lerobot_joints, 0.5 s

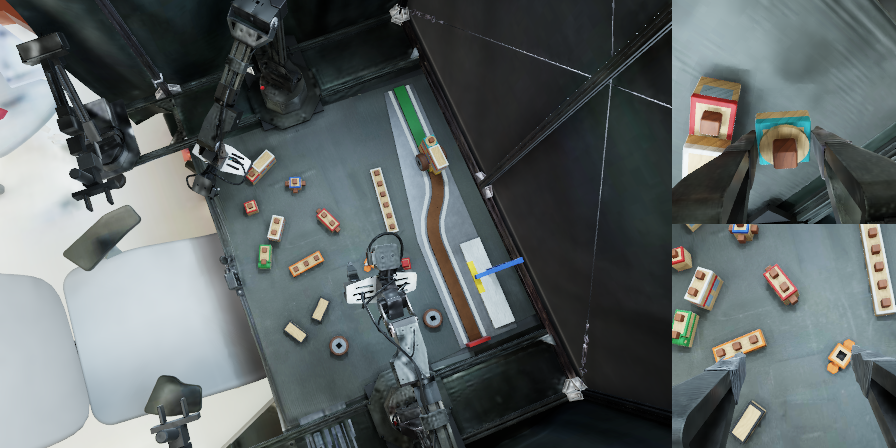R joints -4 -28 27 5 46 9, 7 -105 276, -1 69 -72, 97 -18 -18, 62. L joints -50 -4 36 -1 61 -5, -207 298 68, 4 5 -100, -70 72 1, 31. Camera -107 -197 1349, 8 18 -98, 93 -37 1
{"right_j1.pos": -4.3, "right_j2.pos": -27.9, "right_j3.pos": 27.4, "right_j4.pos": 4.6, "right_j5.pos": 45.7, "right_j6.pos": 9.3, "right_grip.pos": 98, "left_j1.pos": -50.1, "left_j2.pos": -4.1, "left_j3.pos": 36.1, "left_j4.pos": -1.0, "left_j5.pos": 61.5, "left_j6.pos": -4.6, "left_grip.pos": 49}

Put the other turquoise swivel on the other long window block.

{"right_j1.pos": -4.3, "right_j2.pos": -27.9, "right_j3.pos": 27.4, "right_j4.pos": 4.6, "right_j5.pos": 45.7, "right_j6.pos": 9.3, "right_grip.pos": 100, "left_j1.pos": -42.7, "left_j2.pos": -4.6, "left_j3.pos": 34.3, "left_j4.pos": -1.1, "left_j5.pos": 62.8, "left_j6.pos": 22.3, "left_grip.pos": 0}
